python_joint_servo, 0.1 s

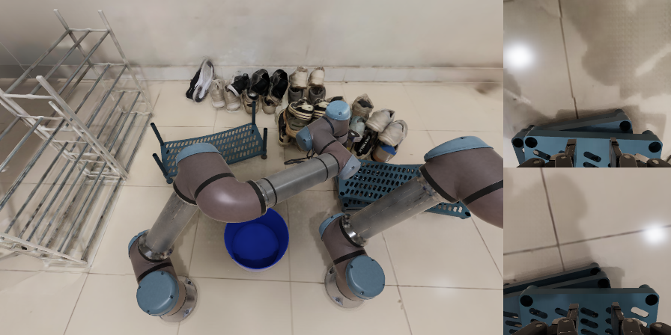R joints 12 -58 70 -88 -84 -152, 295 -913 170, 6 25 -97, -96 27 1, 35. L joints 27 -49 61 -112 -100 40, 445 -361 167, -7 -25 -97, 97 -23 -1, 36. Camera -96 24 1000, 56 -2 -83, -7 -100 -2
right.servo_j([0.216, -1.021, 1.218, -1.539, -1.471, -2.648])
right.gripper.move(0.035)
left.servo_j([0.468, -0.859, 1.061, -1.959, -1.741, 0.703])
left.gripper.move(0.036)

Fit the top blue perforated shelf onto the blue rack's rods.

right.servo_j([0.209, -0.998, 1.188, -1.532, -1.461, -2.673])
left.servo_j([0.465, -0.844, 1.042, -1.961, -1.737, 0.725])
left.gripper.move(0.035)
